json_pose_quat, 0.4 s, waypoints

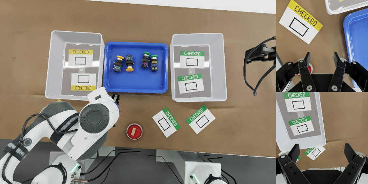R 555 -369 325, -2 -5 -100, -5 -100 5, 88. L 359 117 107, 0 2 -100, 97 -24 0, 62. Camera 403 12 805, 6 1 -100, 7 -100 0
{"right": {"position": [0.555, -0.369, 0.325], "rotation": [0.025, 0.999, -0.025, -0.009], "gripper": 0.088}, "left": {"position": [0.359, 0.117, 0.107], "rotation": [0.007, -0.786, -0.618, -0.006], "gripper": 0.062}}

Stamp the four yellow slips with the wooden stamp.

{"left": {"position": [0.354, 0.110, 0.097], "rotation": [0.000, -0.780, -0.626, -0.002]}}
